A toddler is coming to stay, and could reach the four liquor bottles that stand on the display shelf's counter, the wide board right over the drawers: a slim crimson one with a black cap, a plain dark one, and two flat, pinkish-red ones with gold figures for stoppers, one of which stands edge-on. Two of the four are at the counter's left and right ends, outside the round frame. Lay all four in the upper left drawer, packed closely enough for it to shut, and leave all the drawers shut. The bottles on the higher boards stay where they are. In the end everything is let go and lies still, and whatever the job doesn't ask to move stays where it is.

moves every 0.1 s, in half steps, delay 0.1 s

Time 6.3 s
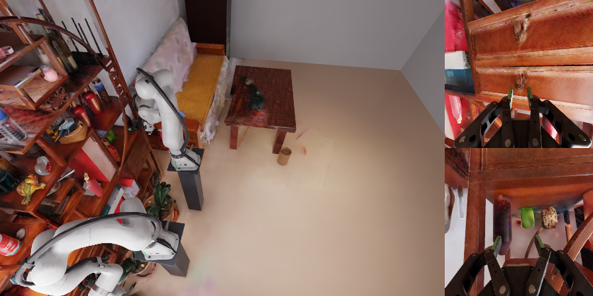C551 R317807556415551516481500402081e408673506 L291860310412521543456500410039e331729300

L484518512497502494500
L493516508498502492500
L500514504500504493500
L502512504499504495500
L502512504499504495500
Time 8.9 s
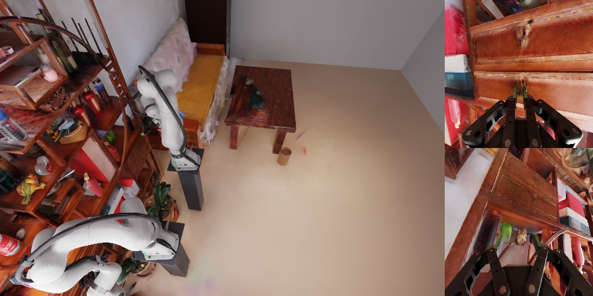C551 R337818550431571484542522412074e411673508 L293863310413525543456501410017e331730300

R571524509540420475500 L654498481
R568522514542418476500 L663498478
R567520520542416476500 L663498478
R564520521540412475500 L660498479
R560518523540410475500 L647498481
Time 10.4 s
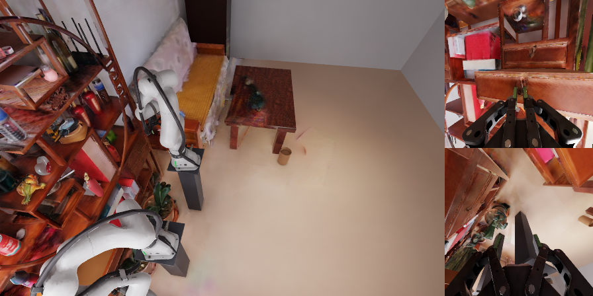C551 R367826559514599497574491567074e412673507 L338863303413525543456502410017e342741282

R531522522523408467500 L540498498
R525522521522408466500 L531498499498502503522
R520522521521410464500 L519498499498502503522
R511522520519410463500 L524496498498502503522
R507522520520410461500 L522494501499504506512
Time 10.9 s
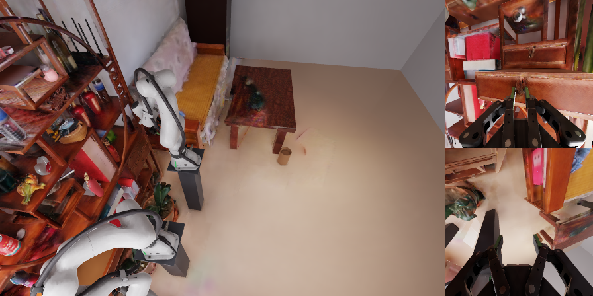C551 R371827564527593525520469593074e409674507 L339863302413526542457501410036e343741282

R501522519520410458500 L527482497500504507500
R495520516522412457500 L531472490500504507500
R487518515524412454500 L532444465498498503500
R480516514526412455500 L526418443496490500500
R471514514529412454500 L501390438495482497540
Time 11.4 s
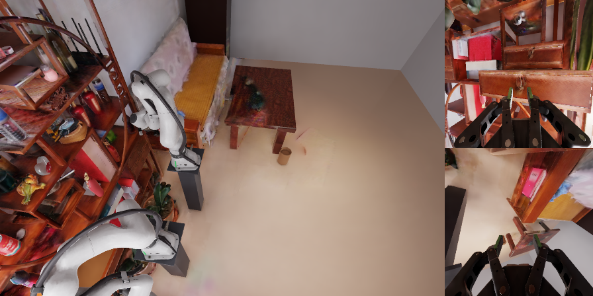C551 R369829566525583550465459584074e402675506 L343861299414528542456501410039e344738282

R464514514529412454500 L478368446494476494540
R455512511530414455500 L439364465494474494537
R447512508531414458500 L413370480493472492527
R437510505532416461500 L380384491493468492517
R432508502534416462500 L364392500496466491508
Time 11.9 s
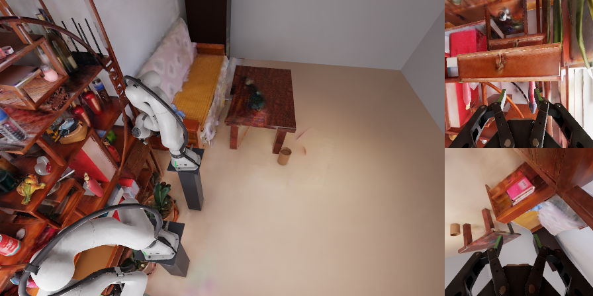C551 R360830567506565575415464538074e390678503 L335842287410535526472497404079e347713294

R426506496534420464500 L354400508500466493500
R422506492535422467500e434530478 L354404513501466494500
R420504486534424469500e439530478 L356410518501466494500
R422502483534426469500 L360412523504468493500
R426498480535432472500 L369416526504470493500
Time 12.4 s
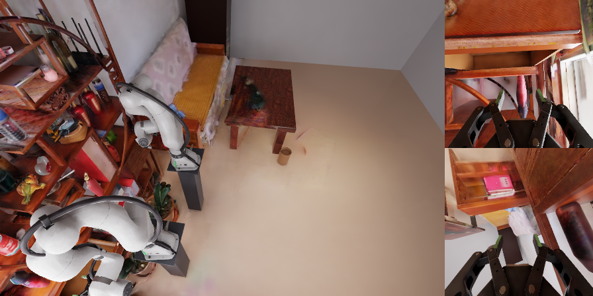C551 R344829566476550583404477486074e381682499 L306828287409542506492497400079e356688317

R424494475534434473500 L378420527504470493500
R426490469534438478500 L395428525504474493500
R429488463532442481500 L409438521504478493500
R432484461529448486500 L429456507503486495500
R435480460526454487500 L445472496499492497500
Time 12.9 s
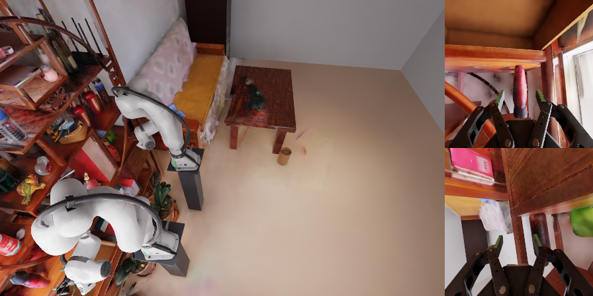C551 R329826561450539577415491449074e377684495 L286817293412546494508501400079e368678329

R439478462521462491500 L467486490
R441476466517468494500 L482494487
R453482485513478494500 L490498490
R461486503510486494500 L492500491
R476492509507492495500 L492500491
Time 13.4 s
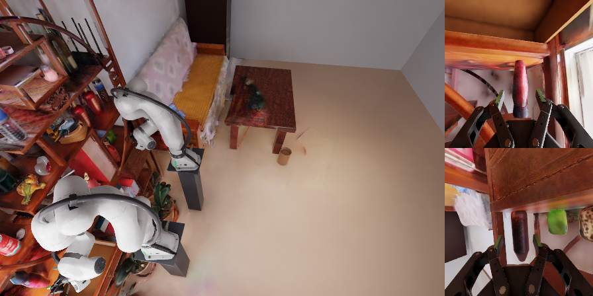C551 R319822556437534570425497434074e376684494 L283816293412546492509501400079e370677331

R488496509506494494500 L492500491
R498500508506496494500 L492500491
R500502507506498494500 L495500493
R501502505504498493500 L497502494
R501502505504498493500 L501502494
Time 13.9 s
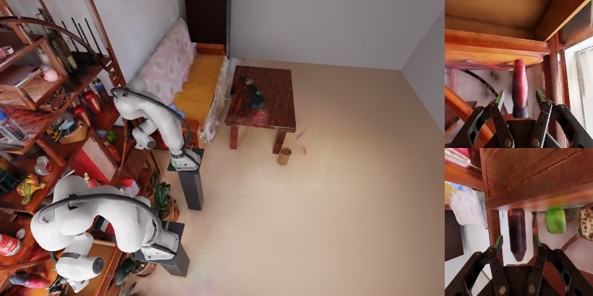C551 R317822556436533570426497433074e376684494 L282815292412547492509500400079e369677331

R501502505503498495500 L503504495
R500502504 L502504497
hold
hold
hold
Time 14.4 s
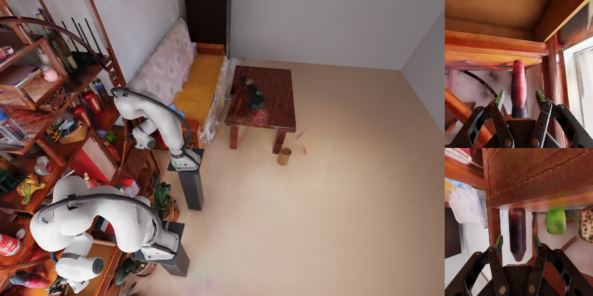C551 R317821557436532570426500432074e376684494 L282816291412547492510500400079e369677330

hold
hold
hold
hold
hold
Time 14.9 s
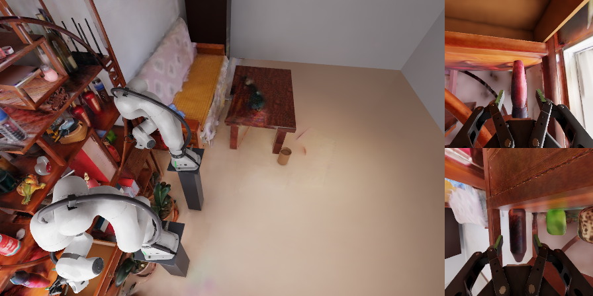C551 R317822557436533570426500433074e376684494 L282816291412547492509500400079e369677330

R495502504 L493498500502506501500
R491502508 L485498498502512501500
R483502518 L476498498502514501500
R480502523 L469500498502512501500
R474504529 L462504501504508500500
R472506532 L458506506505506499500
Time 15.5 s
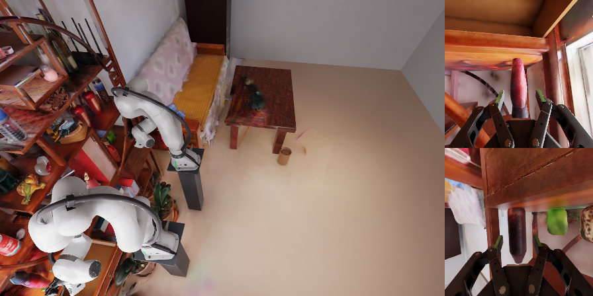C551 R315821560436533570426499433074e376684495 L278815290412546494505497400079e367678330

R471508534 L457506507505506499500
R468510535 L455506506505504499500
R468510535 L456508505505504499500
R469512533 L454508504506502497500
R469512533 L454508504506500497500
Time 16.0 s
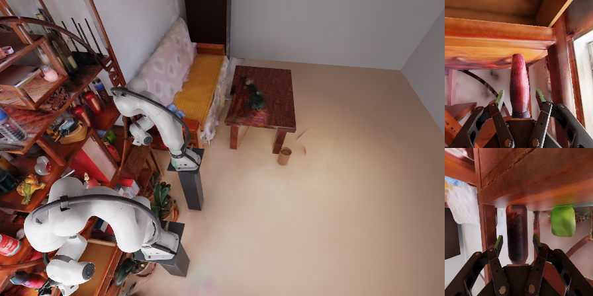C551 R309820566436533570426500433074e374686497 L270814290411545497503498400079e362680331

R468512532 L454508504505500496500
R468512532 L454508504505500496500
R468512532e466524494 L452508503505498496500
R471514527e467524493 L460508502505498496500
R474514522 L465510501505498496500
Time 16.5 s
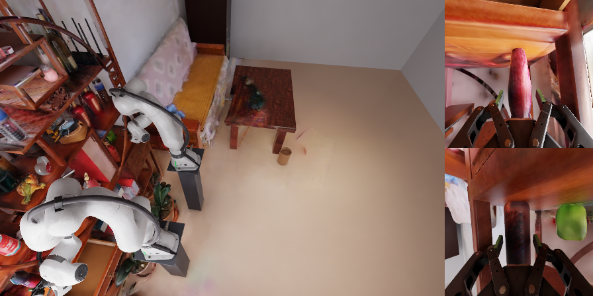C551 R304820573437533570426501433074e372687498 L262814290411545498502498400079e358682331

R479514509 L478508501505498496500
R487512502 L488508500505498496500
R492510502 L495506501505498496500
R495510501 L496504502505498496500
R495508501 L498502503505498496500
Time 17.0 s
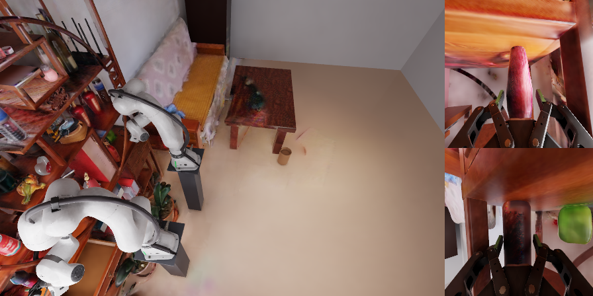C551 R302821574437534570426501432074e370689498 L260815290411545498501498400079e356683332

R495508501 L498502503505498496500
R495508501 L498502503
R496508502
R499506502
hold
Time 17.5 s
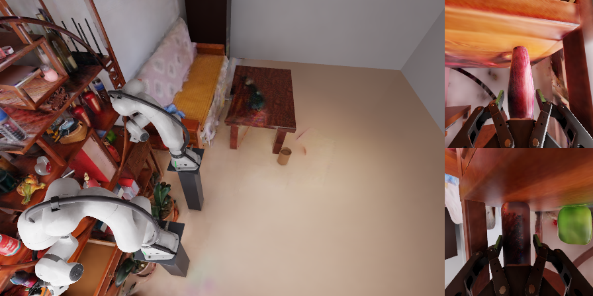C551 R302822574436534569426500432074e369690498 L259816291412547498502501400079e356683332

hold
hold
hold
hold
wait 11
L500500500500500500460
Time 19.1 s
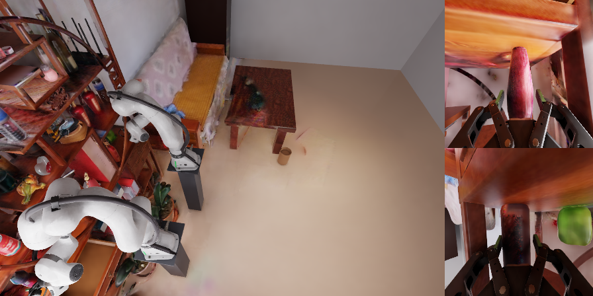C551 R302822574436534569426500432074e368690497 L260816291412547498502500400079e356683332

L500500500500500500460
L500500500500500500460
L500500500500500500460
L500500500500500500460
L500500500500500500460
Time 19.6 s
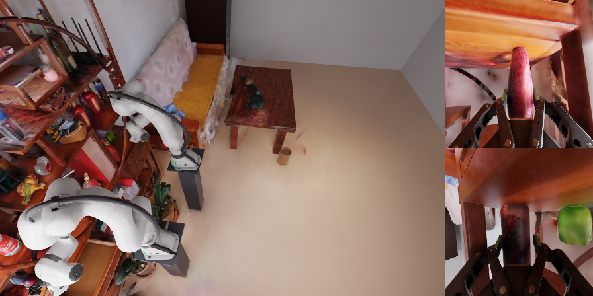C551 R302822574436534569426500432074e368690497 L260816291412547498502500400061e356683332

L500500500500500500460
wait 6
L500488500499500502490
L500478500500500504490
L500464500499500506490
L502450501499500509490
L508442498499500509490
L515434497499500509490
L533430496499498509490
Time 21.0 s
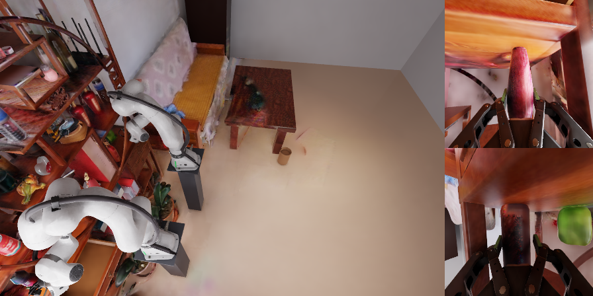C551 R302822574436534569426500432074e368690497 L261816290412548499502500400061e357683332

L545428494500498512490
L577422491508496509490
L604416488516494509490
L620414488527492506490
L628414491534488506490
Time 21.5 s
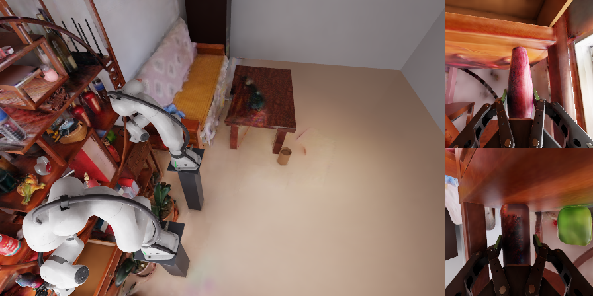C551 R302822574436534569426500432074e368690497 L275813288414551500503506400061e367678330

L616422500539486504490
L603430509543484502490
L582444517548484497490
L566456522551482495490
L551466525553480492490
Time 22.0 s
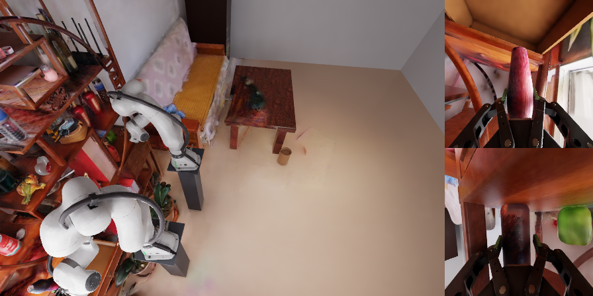C551 R302822574436534569426500432074e368690497 L297811288419558508513532406061e385674328

L541476526554480487490
L528484528557478482490
L521490528556478479490
L513494530556476475490
L509500533555476472490
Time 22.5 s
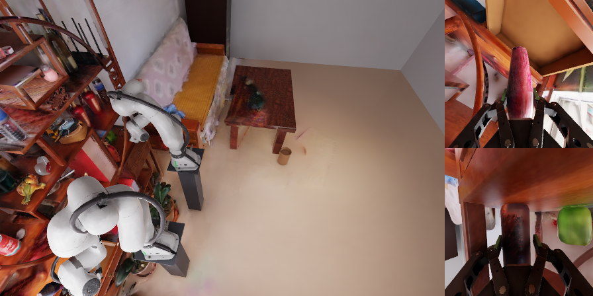C551 R302822574436534569426500432074e368690497 L306815294429567521532558425061e389673328

L503506534553476468490
L497512537553476464490
L488516541550476462490
L480518542549476459490
L475518543546478460490
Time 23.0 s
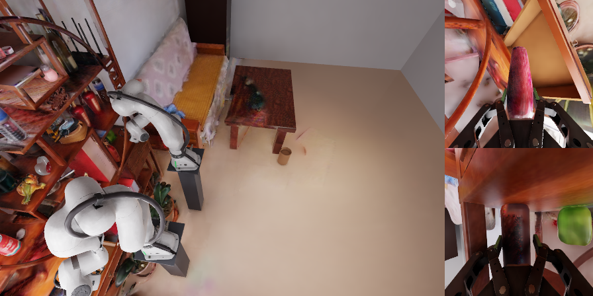C551 R302822574436534569426500432074e368690497 L310820300442575533556565449061e386673328

L475518543545478459490
L474518541542478459490
L474516541539480460490
L474518538533482463490
L473520535529482466490
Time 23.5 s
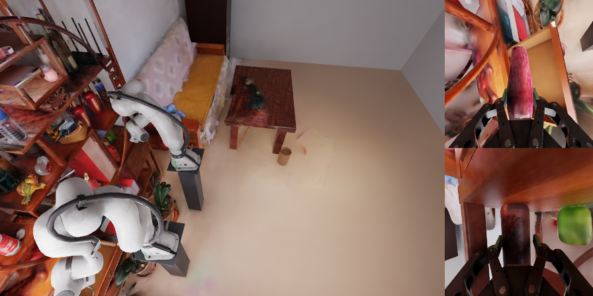C551 R302822574436534569426500432074e368690497 L310827307460580545579555473061e375676328

L472520532524484470490
L474520529520486473490
L475518523514492483490
L477516517511494493490
L479504513510496499490
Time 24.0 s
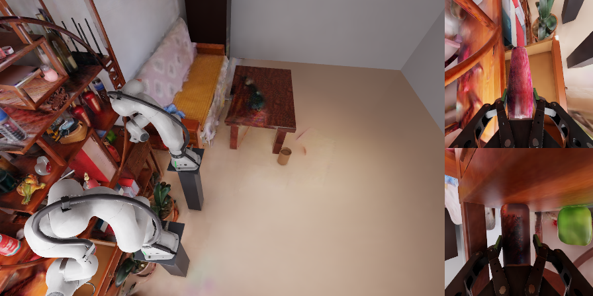C551 R302822574436534569426500432074e368690497 L309834311473582550590540484061e363680329

L478494510508496502490
L472484512509494505490
L471478514508494507490
L471476514509494508490
L473474515509494508490
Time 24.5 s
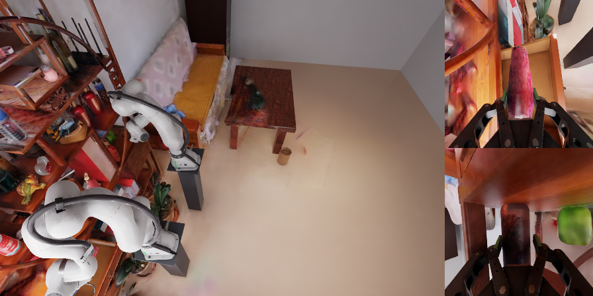C551 R302822574436534569426500432074e368690497 L309836310475582551591538483061e360682329

L477476512508494507490
L483480509506496506490
L491484504502498504490
L496488502
L500492500
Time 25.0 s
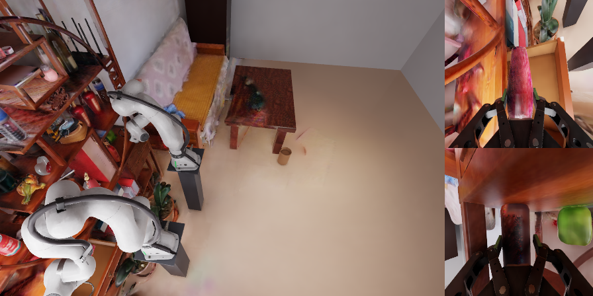C551 R302822574436534569426500432074e368690497 L306834312472580553590541486061e361681329

L503496502
L505500503
L507502504
L507502504
L504502500
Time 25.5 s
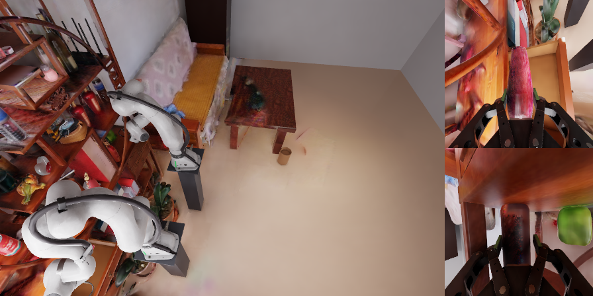C551 R302822574436534569426500432074e368690497 L306833312471580553590541487061e361681329

hold
hold
hold
R502498501502500501460 L499528497499500502490
R502498501502500501460 L498554499498500503490
R502498501502500501460 L491588499498500508490
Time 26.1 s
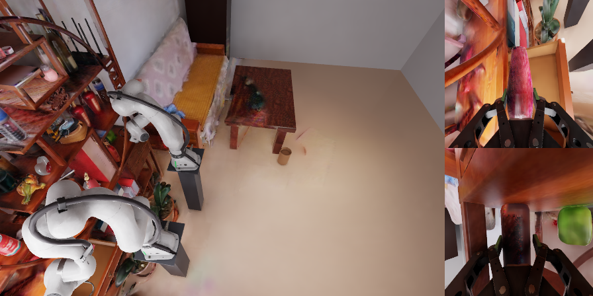C551 R302822574436533570426500433063e368690497 L306834312470579553590542488061e359683328

R498500496500500500460 L489616498498502508490
R498490496502500501460 L477634496499504513490
R498480496504500505460 L467642493501504519490
R499472495504500505490 L460634493501504522490
R500462493506500506490 L458628492502504520490
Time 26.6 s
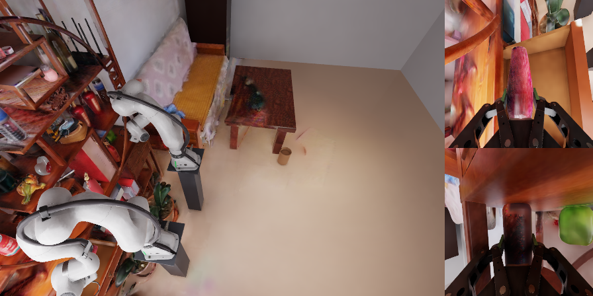C551 R302822574436533570426500433062e368690497 L303849314463576553586550489061e347691326

R505458487506500506490 L462606494500504516490
R509454480506500506490 L464588495500502512490
R519454467506500506490 L472568496499502509490
R526452455504500505490 L482552499
R536450442503500506490 L492538498
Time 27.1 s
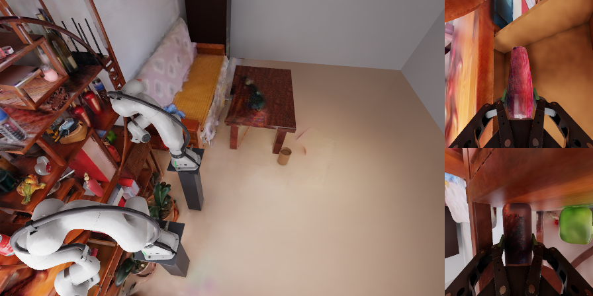C551 R306822573436532570426501433062e369689496 L295863314457573554582557488061e335704321

R542450434503498506490 L500528500
R568442438511506504490 L504522500499502502514
R590434444519514504490 L506520501499502502512
R606436448523522500490 L513508501499500502512
R613442445528526495490 L522496499499500502505
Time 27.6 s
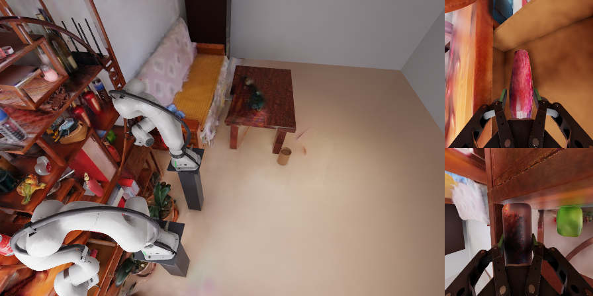C551 R320819566441528576421504438062e373686492 L294864314457572554581558489073e335705321

R604458440527528493490e536478454 L537472496497500494500
R592470433526528492490 L551448495496502486500
R570484423520524493490 L569414496495502476500
R553498415517522494490 L581392496492502465500
R537508404512520495490 L586386494489504471466
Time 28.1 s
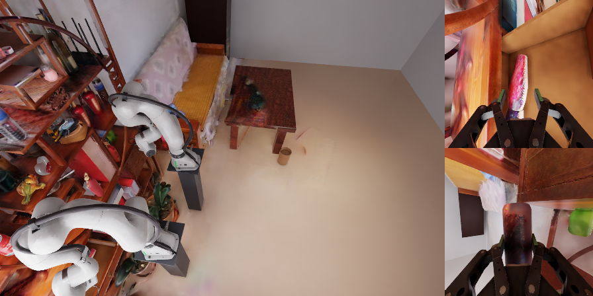C551 R339818555460521589411513457062e375686483 L298852311460574555584554489073e343696322

R526514395508518498490 L588390495489506480466
R511518381504516500490 L593408491490510494469
R500518373501514503490 L598426487490514501480
R492518362495512504490 L599448481490518510490
R488518352490510506490 L597462475487522518500
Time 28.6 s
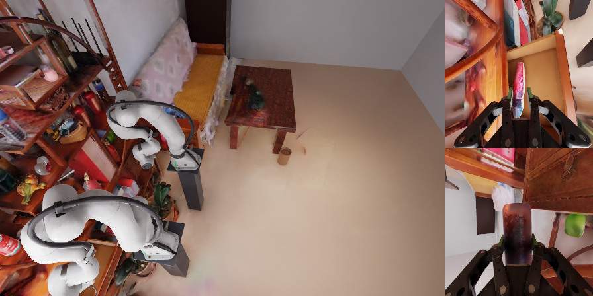C551 R345824534471522593406512468062e373690471 L311832308464576554584552482039e363681325

R484518340483510506490 L598478471485526526500
R480516334478508506490 L597488468485528533500
R476514325474508506490 L595498472484532539500
R474510321471506506490 L593506471482534543500
R471504315466506506490 L592516472477534544500
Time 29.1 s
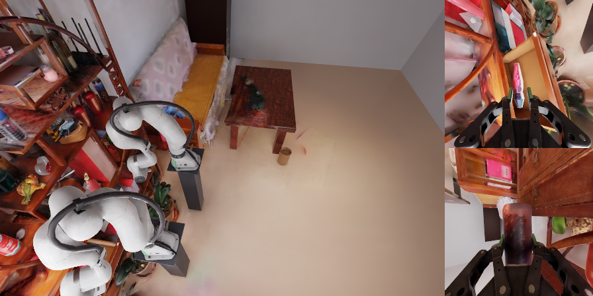C551 R344830505476533591403501474062e376691463 L325827302454571553565568466039e375677322

R467500310462504506490 L590524471476536546500
R464492306459504507490 L589534473471536546500
R463484303458502506490 L589546473469536547500
R462476302455502506490 L587558474466536547500
R463472301453502505490 L583564476463534548500
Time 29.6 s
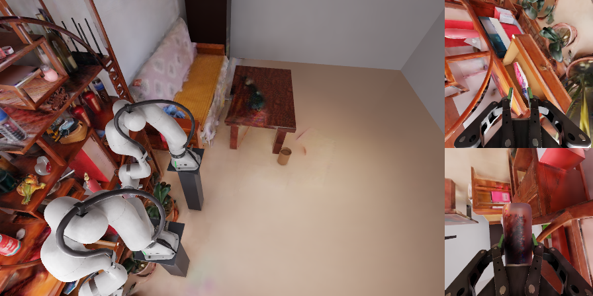C551 R339835472478553582402490481062e379690460 L338828298441562552530577443039e376679314

R461466300451502504490 L575572474460532549500
R462464298451500504490 L568578474459532548500
R462460298450500503490 L560586479458530549500
R463458296451498502490 L553592484456530548500
R463456296449498501490 L547598490456526548500
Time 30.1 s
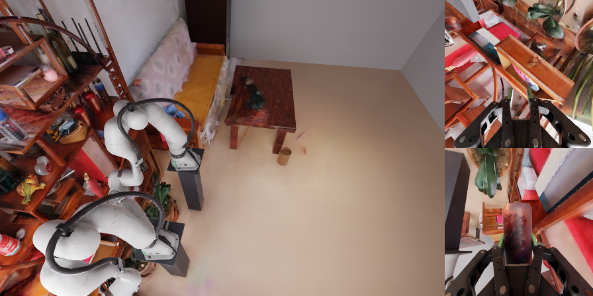C551 R334834438480575563402482491062e382689459 L348834294429551548493563422039e371689299

R462454293447498500490 L541600496456526548500
R462454293447498500490 L533600503458524549500
R461456291446498497490 L526600508459522548500
R461458291446498497490 L516600512461518547500
R461462288446498494490 L509598517462516545500
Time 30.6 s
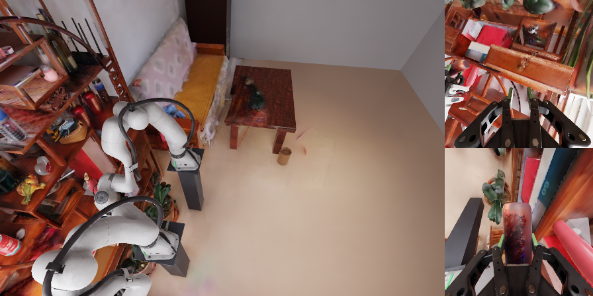C551 R328830405482591537402479501062e381690458 L351845293419538544467532411039e370706282

R462464286446496494490 L499594522465514540500
R463464285445496491490 L491590527469512538500
R464466286445496491490 L485582533475510532500
R466466287446496490490 L480576539478508526500
R467468289448496491490 L481564537486506517500
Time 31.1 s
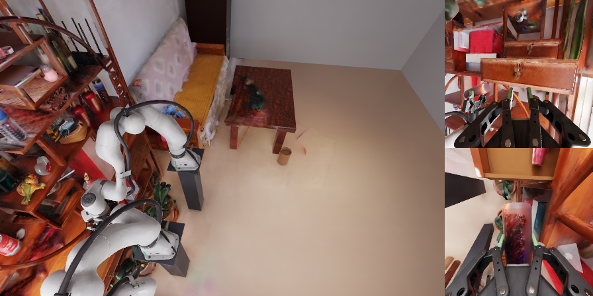C551 R323829372487599509402486511062e375697454 L347854296413526542457505410039e372721271

R468470292449494492490 L482554536493504508500
R469472297451494493490 L491544527
R472474301454494492490 L500538521
R474474309457496494490e472584449 L508534518
R474474317459496495490e480588447 L512534519
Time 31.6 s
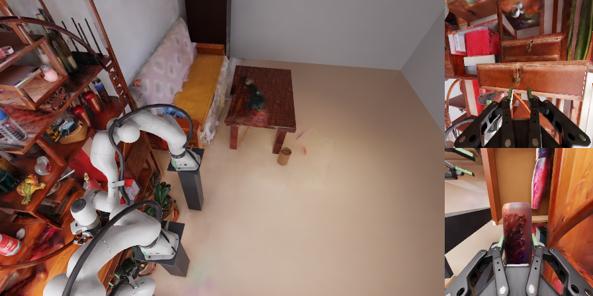C551 R320831344493599486401495516062e367710448 L344857298412523543456500410039e371726269

R474476328464494498490 L511534520
R474478337468494500490 L511534520
R470484356474494501490 L512532519
R468486371476496502490 L508524514
R473486399480494502490 L505516507
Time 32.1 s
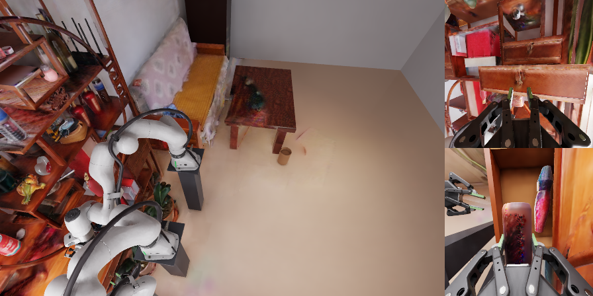C551 R317837325496596474402501518062e364724440 L345860300412523542456501410039e371729268

R478484423484494504490 L501506503
R484472440486494504490
R489458447488492505490
R490446450488492505490
R493442452489492507490
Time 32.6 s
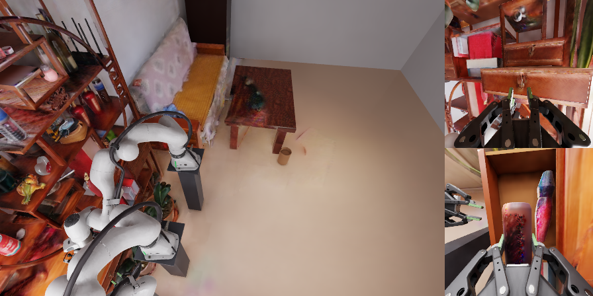C551 R315842321497596472402502518062e363732437 L345861300413523544455500411039e370731268

R495442453490492506490 L503496499
R496444454490492506490 L504496498
R500450461491494504490 L501496498
R501464475494496503490 L501496498
R501482491 L500496500
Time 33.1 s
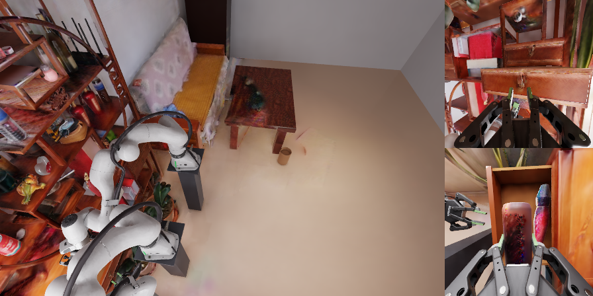C551 R315835315495594467401501515062e364733436 L345861300413524543455500411039e370730268

R498494503 L500496500
R498500508 L500496500
R498500508
R498500508
R499500509
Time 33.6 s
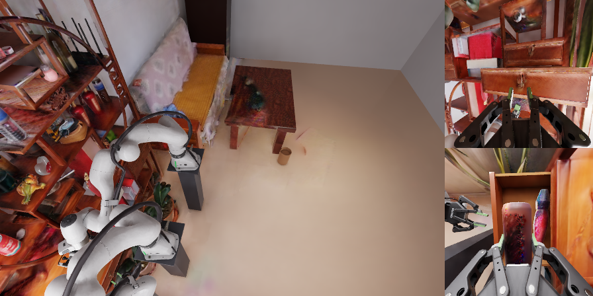C551 R314835314495594467401500515062e365732436 L345861300413524543455500410039e370730268

R500500507
R500500507
R503500506
R504500505
R502500504
